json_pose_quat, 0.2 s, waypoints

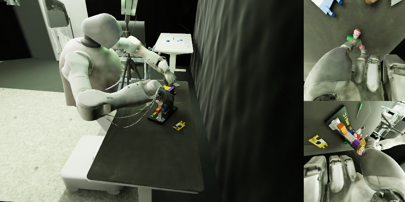R 464 -120 200, -22 54 -82, -95 6 29, 94, tips -67 -41 197, -70 -153 196, -28 -79 96, -7 -84 89, 10 -90 78. L 535 363 34, 16 23 -96, 82 -58 -1, 8, tips -39 85 189, -39 100 189, -25 77 97, -6 79 93, 13 85 83. Camera 473 -1095 816, -6 84 -53, 100 7 0
{"right": {"position": [0.464, -0.120, 0.200], "rotation": [0.097, -0.622, 0.722, 0.287], "gripper": 0.094, "thumb": [-0.067, -0.041, 0.197], "index": [-0.070, -0.153, 0.196], "middle": [-0.028, -0.079, 0.096], "ring": [-0.007, -0.084, 0.089], "little": [0.010, -0.090, 0.078]}, "left": {"position": [0.535, 0.363, 0.034], "rotation": [0.067, -0.879, -0.455, -0.125], "gripper": 0.008, "thumb": [-0.039, 0.085, 0.189], "index": [-0.039, 0.100, 0.189], "middle": [-0.025, 0.077, 0.097], "ring": [-0.006, 0.079, 0.093], "little": [0.013, 0.085, 0.083]}}

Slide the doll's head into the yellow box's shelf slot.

{"right": {"gripper": 0.095}, "left": {"position": [0.535, 0.362, 0.034], "rotation": [0.069, -0.879, -0.455, -0.127], "gripper": 0.000, "middle": [-0.026, 0.077, 0.097]}}
